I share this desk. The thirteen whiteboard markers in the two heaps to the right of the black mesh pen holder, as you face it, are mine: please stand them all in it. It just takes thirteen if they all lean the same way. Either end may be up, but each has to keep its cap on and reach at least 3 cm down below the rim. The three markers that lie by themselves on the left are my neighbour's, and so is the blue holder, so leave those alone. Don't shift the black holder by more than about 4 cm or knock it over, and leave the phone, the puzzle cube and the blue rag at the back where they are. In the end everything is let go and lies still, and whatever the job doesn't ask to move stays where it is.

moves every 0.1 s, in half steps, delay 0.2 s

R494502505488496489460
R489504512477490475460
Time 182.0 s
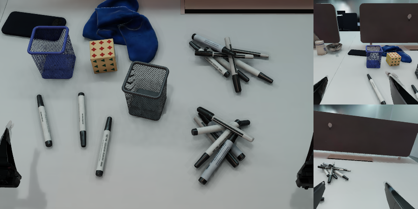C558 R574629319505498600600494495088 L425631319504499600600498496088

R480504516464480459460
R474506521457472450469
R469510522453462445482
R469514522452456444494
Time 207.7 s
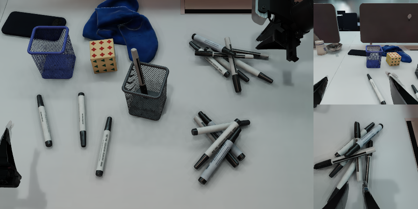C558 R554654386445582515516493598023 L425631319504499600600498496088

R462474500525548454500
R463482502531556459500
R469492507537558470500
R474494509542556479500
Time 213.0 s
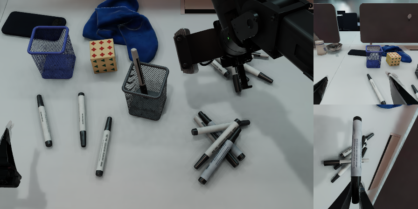C558 R531635368502581558472444578013 L425631319504499600600498496088

R457464447503438446490
R454464447504438448490
R450460448506440447490
R448458449506442447490
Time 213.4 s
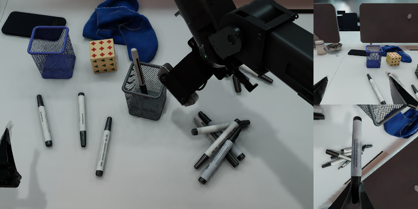C558 R522628358502579562429458556013 L425631319504499600600498496088

R447458448506442447490
R451462449506446447490
R452464454506448447490
R464476465505458455490
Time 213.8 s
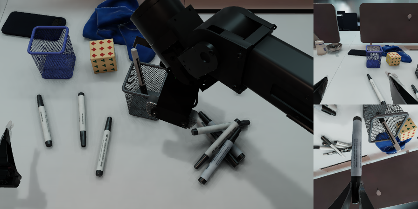C558 R511619347501574567405481523013 L425631319504499600600498496088

R476488473503468462490
R490496488501484476490
R499502496500494487490
R503506500498498491490
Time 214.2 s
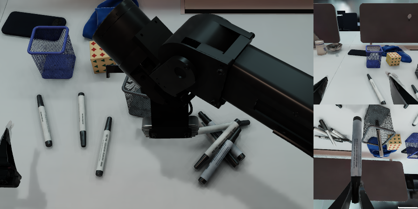C558 R503614341500572570400502499013 L425631319504499600600498496088

R503506500499498493490
R503506500499498493490
R503506500499498493490
R503506500499498493490
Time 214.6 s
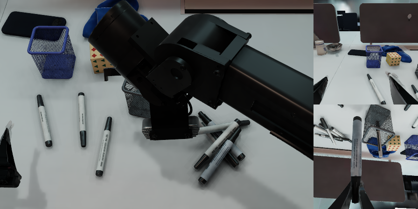C558 R503613340501572570400504497012 L425631319504499600600498496088

R501504502
R501506502
R503504500
R503506500
R503506500
R503506500
R503506500
R503506500
R500506500
R500504500
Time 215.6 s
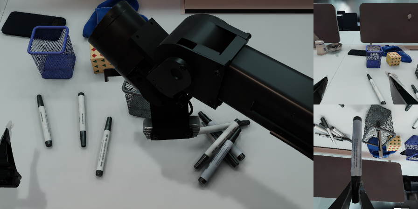C558 R503613340501572570400505497012 L425631319504499600600498496088

hold
hold
hold
R476500525500500503490
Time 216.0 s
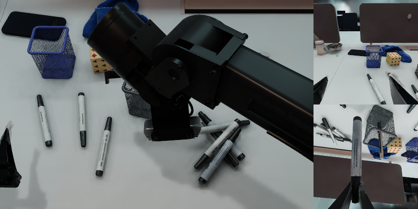C558 R503614340502572569400507497012 L425631319504499600600498496088

R452502549
R439508562
R441510563497500503490
R454506555498500504490
R465506546499498506490
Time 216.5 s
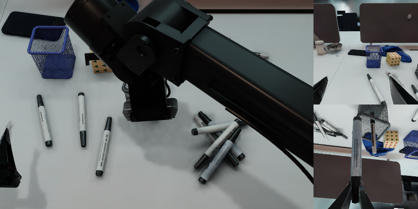C558 R494614350502571570400506497012 L425631319504499600600498496088

R473510540
R475514539499498506490
R485534523496498501490
R493548508492498496490
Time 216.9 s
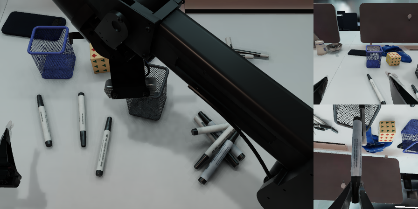C558 R488615360501570571400503498012 L425631319504499600600498496088

R494556502495498497490
R493562501
R494558502
R495546507503500507490
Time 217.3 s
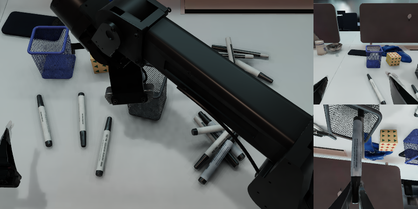C558 R487627362504573568400508497012 L425631319504499600600498496088

R493542508505500509490
R494542505503500507490
R494520505502498506490
R495498504501498507490
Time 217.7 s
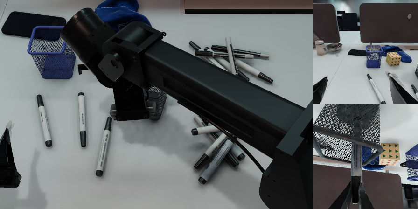C558 R487639362504573568400508497012 L425631319504499600600498496088

R497488503501500507490
R497490500
R497492500
R497492500
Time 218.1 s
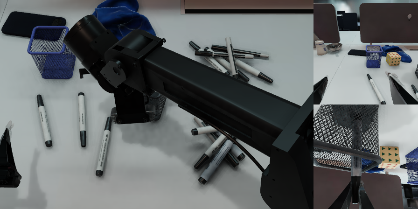C558 R486641362503573568400507497012 L425631319504499600600498496088

R497492500
R497492500
R497492500
R497492500
R497492500
R497492500
R497492500
R499492498
R499494498
R499494498
R499494498
R500494500
R499496498
R499496498
R499494498
R499494498
R499494498
R499494498
R499494498
R499496498500498503514
R499496498500498503509
R500496500501500502506
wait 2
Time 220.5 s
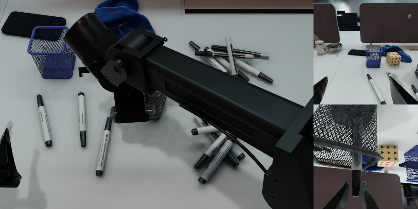C558 R486640362502573569400506497022 L425631319504499600600498496088

hold
R499468498
R499438496
R511426466491502502500
R524440437482504499500
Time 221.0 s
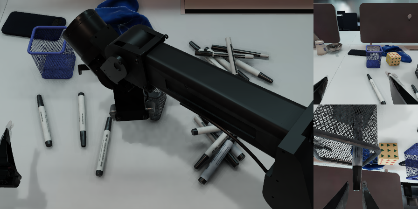C558 R486636362501572569400505497022 L425631319504499600600498496088

R556480436460510502500
R581508450445516508500
R599536463436522513500
R597540468436526516500
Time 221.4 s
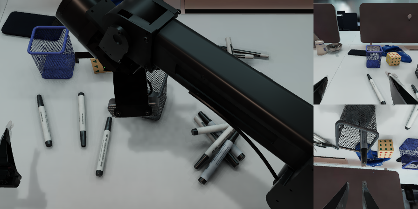C558 R491625354501581558400502499022 L425631319504499600600498496088

R585540465438528522500
R578540463439528524500
R576544464442532527500
R575544465443534528500
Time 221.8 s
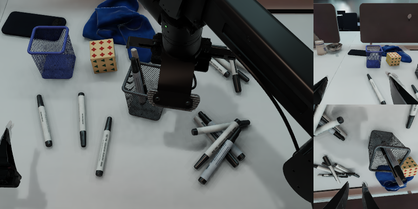C558 R510631350499597524402494519022 L425631319504499600600498496088

R570542469446536531500
R567542469447538533500
R560540469452538533500
R554536472455538534500
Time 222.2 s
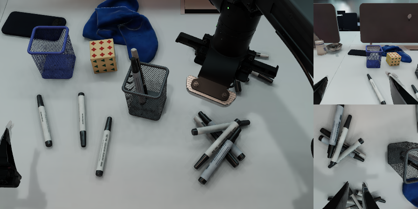C558 R527640347484598492411489544022 L425631319504499600600498496088

R539526479466530528500
R525516483475522523500
R506508485484510515500
R497502490490504510500
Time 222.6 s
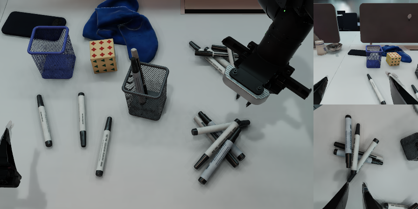C558 R539646344464590476426489567022 L425631319504499600600498496088

R491500492492502506500
R491500492494502505500
R492500491494500505500
R494500492494500505500
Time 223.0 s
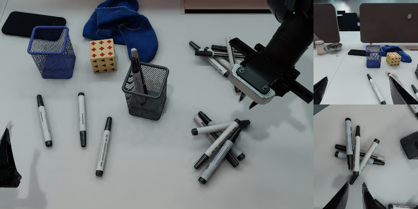C558 R540647343460588475429488569022 L425631319504499600600498496088

R494500492494500505500
R494500492494502505500
R494500492494502505500
R494500492494500505500
R494500492494500505500
R494500492494502505500
R492500491494502505500
R492500493494500505500
R492498493495500504500
R494498492495502504500
R494500492493502503500
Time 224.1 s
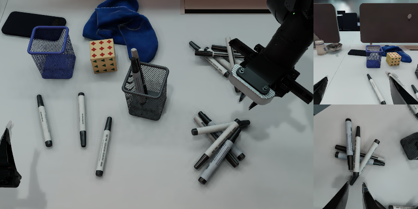C558 R540647343460588474429488569022 L425631319504499600600498496088

R494500492494500505500
R494498492495500504500
R494500492493502503500
R494500492493502503500
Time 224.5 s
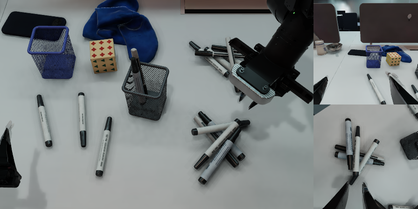C558 R540647343460588475429487569022 L425631319504499600600498496088

R494500492494500505500
R494502492494500505500
R494502492493502503500
R494500492493502503500
R505528496493494503504
R514556499491486505500
R517568499491484505500
R518562501493486503500
R509550498494492502500
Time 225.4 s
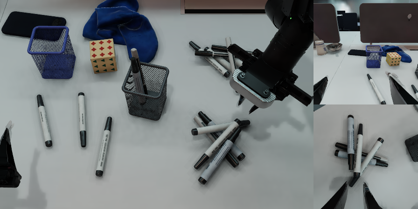C558 R541653343460587471425488566024 L425631319504499600600498496088

R503546495494496502500
R492532483
R483522475
R479512471
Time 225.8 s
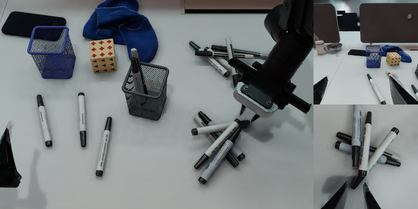C558 R543662344461586468422489562024 L425631319504499600600498496088

R475504472
R473504470
R473504470495504504500
R472504469495504504500
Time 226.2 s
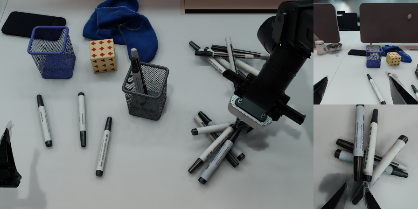C558 R540665339462587467422489561024 L425631319504499600600498496088

R472504469495502504500
R480500478495502504475
R488498489495504504475
R492496493495504504488
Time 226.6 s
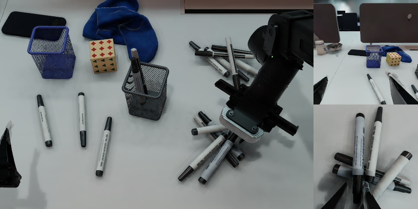C558 R536666334463587467421489561018 L425631319504499600600498496088

R494496492495502504489
R494496492495502504489
R495496494495502504490
R497496493495502504490
R497496493495502504490
R495496491494502505490
R495496491494502505490
R494496492494502505490
R495498491494502505490
R495496491495502504490
R495496491495502504490
R494496492495502504490
R494498492494502505490
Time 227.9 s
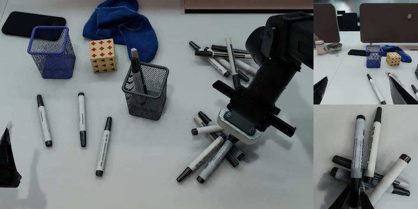C558 R536666334462587468422489561012 L425631319504499600600498496088

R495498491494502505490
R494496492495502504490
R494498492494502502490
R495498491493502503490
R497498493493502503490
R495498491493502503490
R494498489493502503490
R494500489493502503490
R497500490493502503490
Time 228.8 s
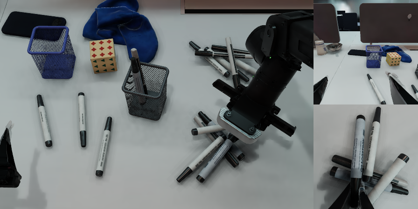C558 R536666335462587468422488561012 L425631319504499600600498496088

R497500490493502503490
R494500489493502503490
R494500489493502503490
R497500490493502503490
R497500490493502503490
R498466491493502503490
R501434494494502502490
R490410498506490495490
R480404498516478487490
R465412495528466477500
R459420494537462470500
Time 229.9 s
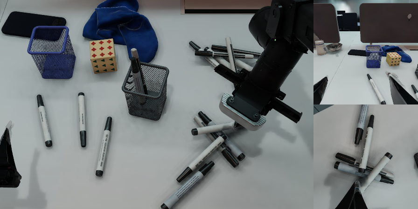C558 R535654337465589472420487558000 L425631319504499600600498496088

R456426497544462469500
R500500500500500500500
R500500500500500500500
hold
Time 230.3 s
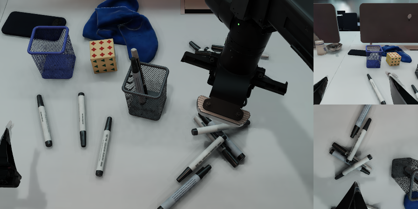C558 R526639337483598489407488534000 L425631319504499600600498496088

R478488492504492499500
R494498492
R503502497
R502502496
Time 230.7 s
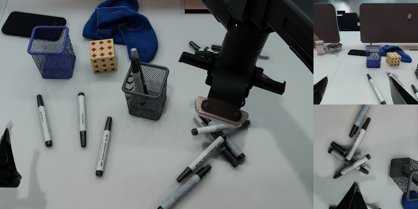C558 R526639337484598491407488534000 L425631319504499600600498496088

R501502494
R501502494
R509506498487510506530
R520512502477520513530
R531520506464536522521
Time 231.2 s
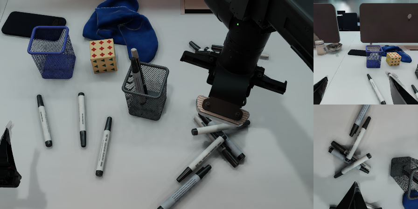C558 R526639338484598491407488535004 L425631319504499600600498496088

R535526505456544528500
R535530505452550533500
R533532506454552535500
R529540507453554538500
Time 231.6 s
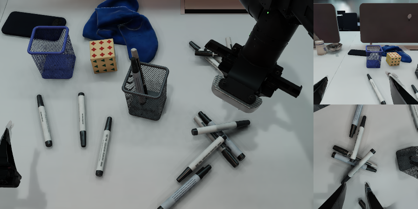C558 R534643341468592479419485557029 L425631319504499600600498496088

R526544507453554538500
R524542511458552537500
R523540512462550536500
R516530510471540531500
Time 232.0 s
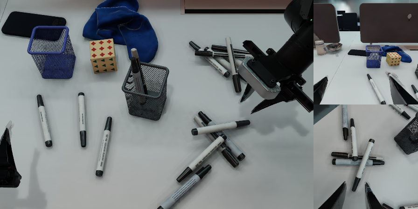C558 R542651344442576472446490584029 L425631319504499600600498496088

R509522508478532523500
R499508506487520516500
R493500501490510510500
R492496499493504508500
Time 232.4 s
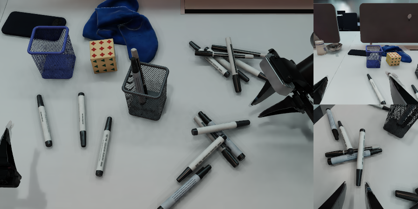C558 R548658346426563477468497595029 L425631319504499600600498496088

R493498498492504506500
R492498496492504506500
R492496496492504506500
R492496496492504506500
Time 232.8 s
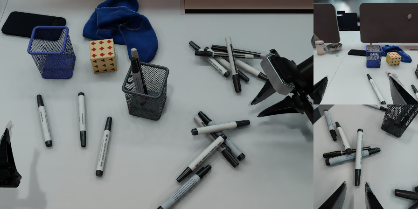C558 R548658346425562478470497595029 L425631319504499600600498496088

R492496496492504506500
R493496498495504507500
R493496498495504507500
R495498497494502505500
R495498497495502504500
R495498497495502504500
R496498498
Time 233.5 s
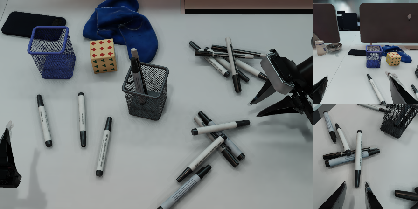C558 R547658346424561478471498596029 L425631319504499600600498496088

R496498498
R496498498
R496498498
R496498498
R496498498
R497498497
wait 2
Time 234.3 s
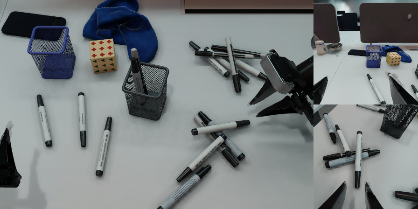C558 R547658346423560478471498596029 L425631319504499600600498496088

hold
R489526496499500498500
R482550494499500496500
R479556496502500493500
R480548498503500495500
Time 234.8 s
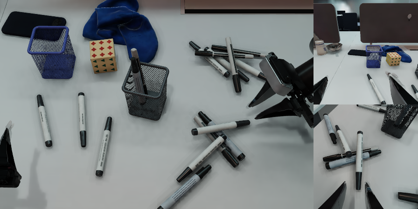C558 R546660345423560477472500596029 L425631319504499600600498496088

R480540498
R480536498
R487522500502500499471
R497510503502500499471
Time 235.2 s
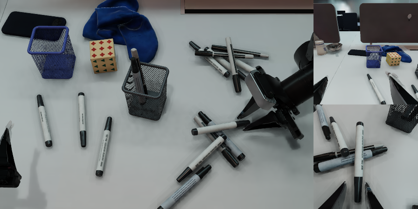C558 R542668344424561477471500596029 L425631319504499600600498496088

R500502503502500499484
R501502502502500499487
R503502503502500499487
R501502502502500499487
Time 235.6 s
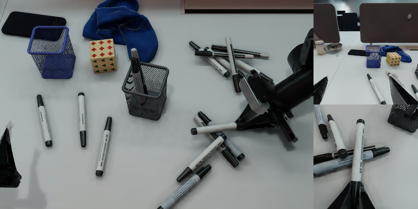C558 R540670343425561477471500596014 L425631319504499600600498496088

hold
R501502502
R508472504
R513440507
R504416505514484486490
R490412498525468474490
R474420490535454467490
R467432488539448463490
